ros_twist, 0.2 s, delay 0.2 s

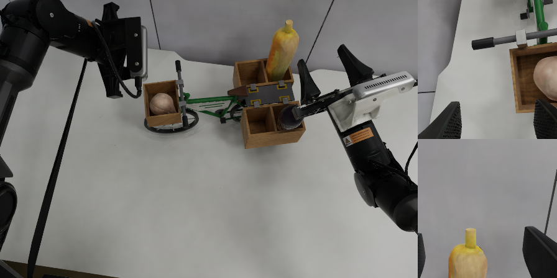R 453 -143 323, 88 46 13, 45 -89 10, 68. L 445 187 269, 31 -42 -85, -95 -18 -25, 50. Camera 76 7 865, 36 5 -93, 13 -99 0

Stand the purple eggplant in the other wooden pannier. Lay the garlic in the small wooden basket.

right_twist: {linear: {x: 0.002, y: -0.001, z: -0.002}, angular: {x: -0.01, y: 0.02, z: 0.01}}
right_gripper: {position: 0.068}
left_twist: {linear: {x: 0.000, y: 0.000, z: 0.000}, angular: {x: 0.00, y: 0.00, z: 0.00}}
left_gripper: {position: 0.050}
